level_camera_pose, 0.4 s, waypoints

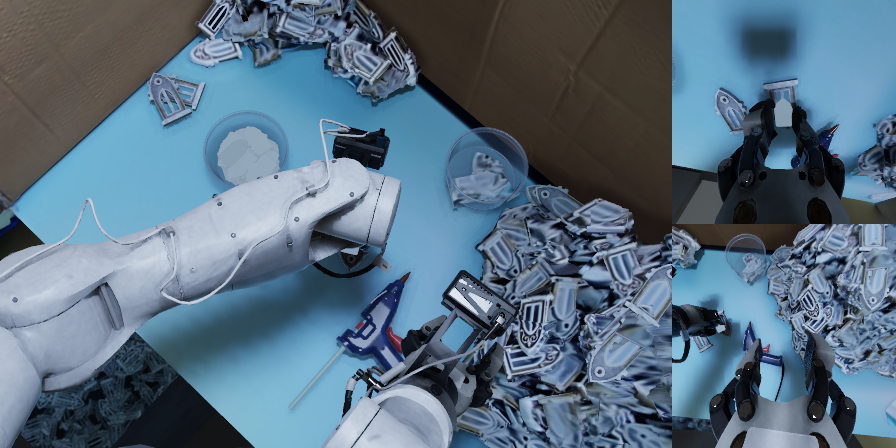R 145 851 133, 44 70 56, 79 0 -61, 59. L 24 992 302, 5 98 17, 97 0 -26, 22. Camera 1022, 0 95 30, 100 0 0
R536713283544570556579500439059 L506748325505598517597500474022

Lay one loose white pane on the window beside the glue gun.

R536713283544570556579500439060 L507750325505598517597500474015
